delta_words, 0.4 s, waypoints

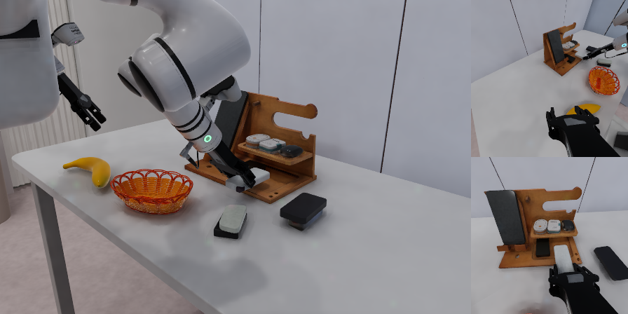R 10 325 732, 43 77 47, 73 1 -68, 47. L -338 252 912, 57 82 7, 12 0 -99, 61. Camera 371, 0 35 94, 100 0 0

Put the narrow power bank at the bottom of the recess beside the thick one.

R right 23 down 2 away 16 tipright 1 close 15 L right 0 open 1
